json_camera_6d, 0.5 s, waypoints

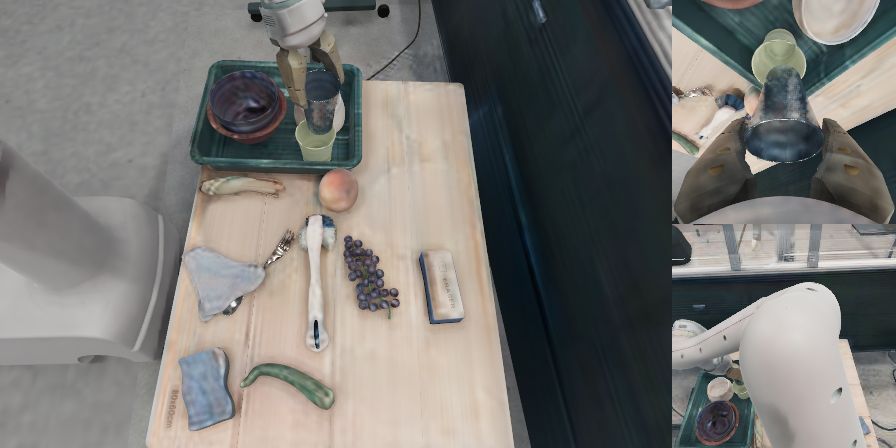R -30 -233 747, 25 66 71, 73 -61 31, 84. Camera 768, 1 -45 -89
{"arm": {"position": [-0.030, -0.233, 0.747], "rotation": [-0.638, -0.437, 0.634, 0.728, -0.612, 0.310], "gripper": 0.084}}

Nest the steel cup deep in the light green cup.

{"arm": {"position": [-0.041, -0.225, 0.765], "rotation": [-0.638, -0.437, 0.633, 0.727, -0.612, 0.310], "gripper": 0.078}}
